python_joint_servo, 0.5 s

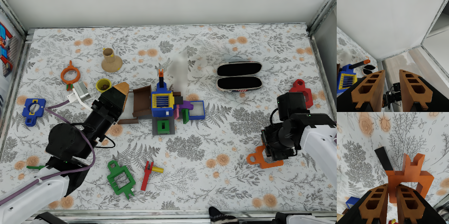R joints 0 80 47 -50 -3 80, 243 -300 58, 11 5 -99, -98 -16 -12, 12. L joints -27 73 24 59 10 -73, 333 107 272, 80 -58 17, -31 -15 94, 24. Camera 5 -2 845, 42 0 -91, -1 -100 -1
right.servo_j([-0.008, 1.405, 0.822, -0.868, -0.051, 1.391])
right.gripper.move(0.012)
left.servo_j([-0.479, 1.276, 0.423, 1.029, 0.174, -1.266])
left.gripper.move(0.024)

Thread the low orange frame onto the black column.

right.servo_j([0.055, 1.493, 0.868, -0.580, -0.143, 1.057])
right.gripper.move(0.000)
left.servo_j([-0.480, 1.286, 0.419, 1.038, 0.169, -1.266])
left.gripper.move(0.025)
